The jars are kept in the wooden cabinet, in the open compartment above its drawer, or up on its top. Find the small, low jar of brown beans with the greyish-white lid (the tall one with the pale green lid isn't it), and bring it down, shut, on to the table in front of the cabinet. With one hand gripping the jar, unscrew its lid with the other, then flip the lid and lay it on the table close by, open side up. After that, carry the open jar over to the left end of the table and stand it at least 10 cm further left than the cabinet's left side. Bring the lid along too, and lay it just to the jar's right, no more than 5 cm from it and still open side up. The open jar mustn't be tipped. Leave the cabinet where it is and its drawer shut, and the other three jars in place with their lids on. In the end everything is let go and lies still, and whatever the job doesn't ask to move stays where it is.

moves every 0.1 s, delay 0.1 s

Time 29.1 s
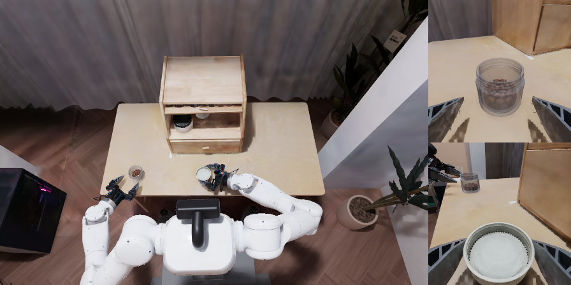C562 R484826375413536534536500593078e592765306 L392825366537539584591500459086e398766247

R477498500 L495490490
R477498499 L496491492
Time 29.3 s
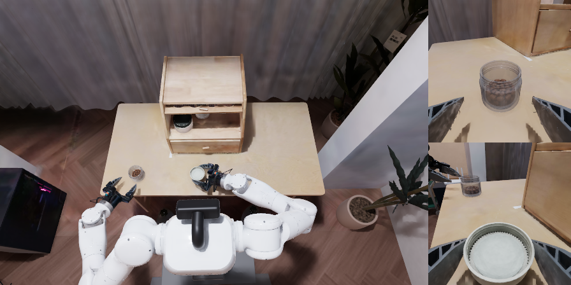C562 R476825375413535534536500593078e588768308 L390822363537539584591500460086e398764244

R470500501500501499490 L496489489
R462497501 L494487488
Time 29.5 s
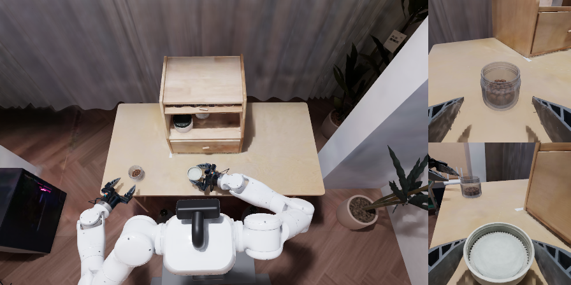C562 R470825375413536535537499593078e585770309 L389820361537539584591500459086e398763242

R478499500 L497492493
R478499501500501500490e484511501 L499497498
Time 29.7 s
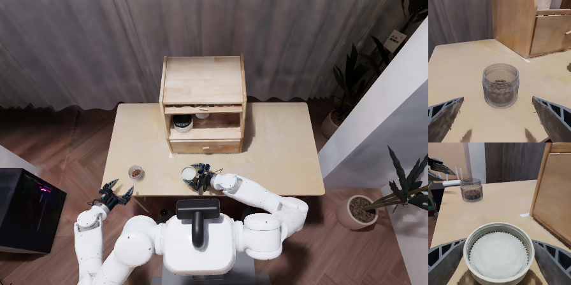C562 R465824375413535535537500593078e582773311 L388818359537539584591500459086e398762241

R471501502e478515502
R462497500499501502490
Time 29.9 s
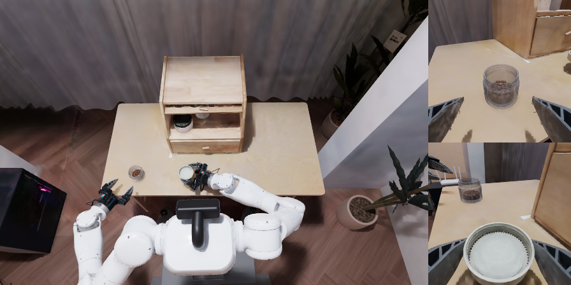C562 R459824376414536536538499593078e577775311 L388817359537539584591500459086e398761240

R479500500
R478500500
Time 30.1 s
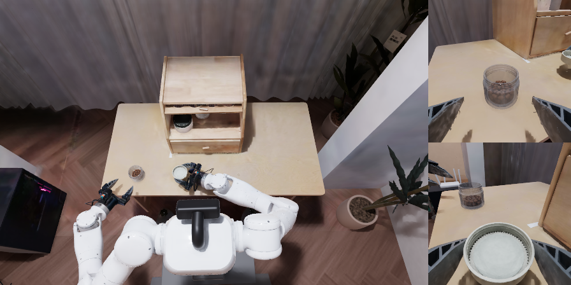C562 R453823376414535536539500592078e573777312 L388818359537539584591500459086e398761240

R471501502500501499490
R462497501
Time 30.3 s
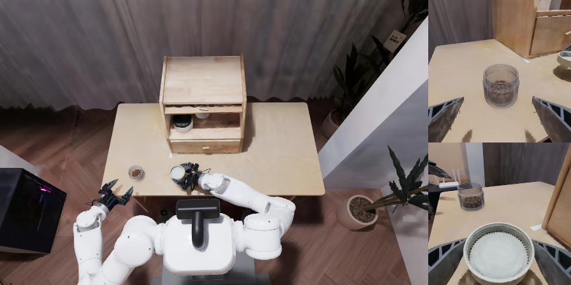C562 R448824377414536537540500592078e569779313 L389818359537539584591500459086e398761240

R478499499
R479501500500501500490
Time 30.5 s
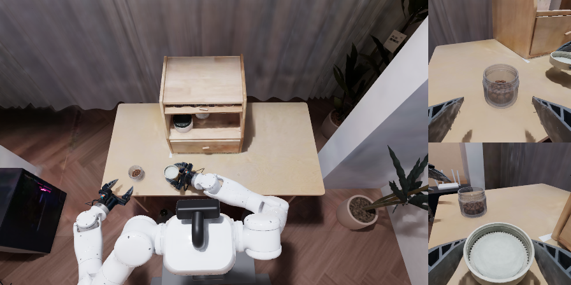C562 R442823377414535537540500592078e564780315 L389818359537539584591500459086e398761240

R471503502
R462500500
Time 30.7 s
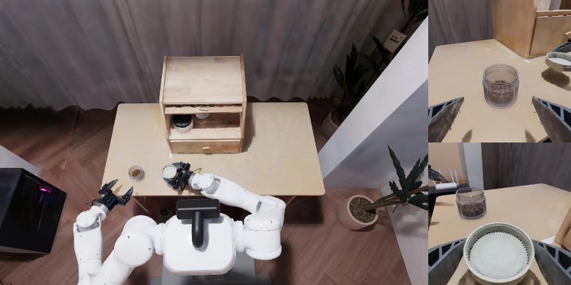C562 R439824377415536539541500591078e561781315 L389818359537539584591500459086e398761240

R469509502500501500490
R475515501e472506499
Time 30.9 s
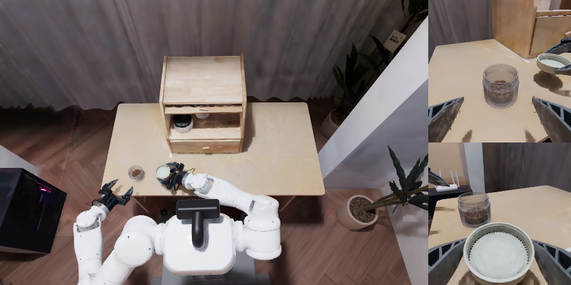C562 R430824378415535539542500591078e553782316 L389818359537539584591500459086e398761240

R481516499
R485513499
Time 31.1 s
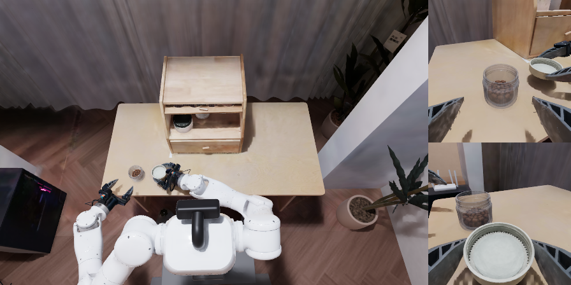C562 R426827378415535540542500591078e549783316 L389818359537539584591500459086e398761240

R491508499
R493508498
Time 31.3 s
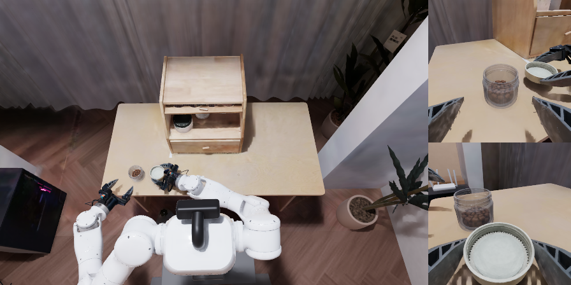C562 R424829378415535540542500591078e546783316 L389818359537539584591500459086e398761240

R494509499
R494509498
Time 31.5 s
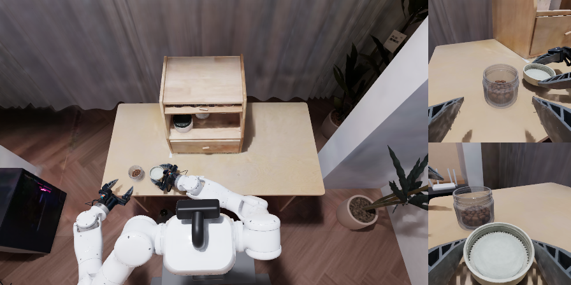C562 R423831378415535540542500591078e544784316 L389818359537539584591500459086e398761240

R495507498
R494506498
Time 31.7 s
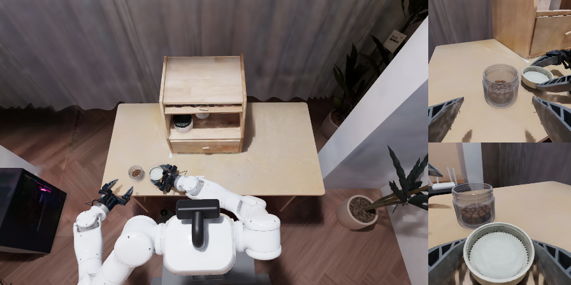C562 R422832378415536540543500590078e543784316 L389818359537539584591500459086e398761240

R494507499
R495507499
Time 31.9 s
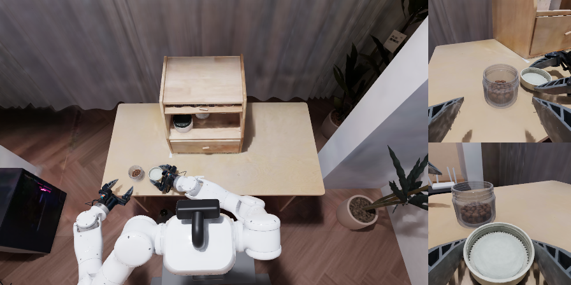C562 R421833378415535540543500591078e541784316 L389818359537539584591500459086e398761240

R496505498
R497502498
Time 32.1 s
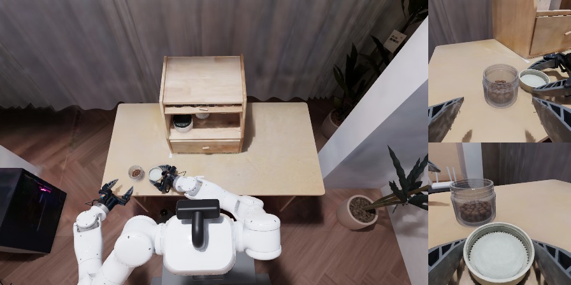C562 R420835378415536540543500590078e540784316 L389818359537539584591500459086e398761240

R498501498
R499500498
